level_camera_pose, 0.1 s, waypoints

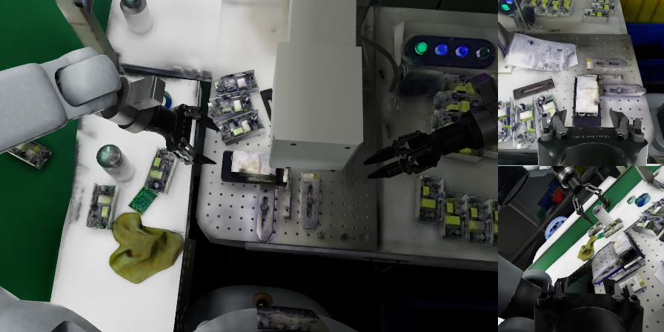R 229 787 255, -90 36 -25, 10 72 68, 57. L -68 838 319, 63 77 -5, -7 0 -100, 71. Camera 973, 0 95 31, 100 0 0
R557697314410536475510572568057 L483709330563577495493500400071

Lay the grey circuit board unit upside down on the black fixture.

done
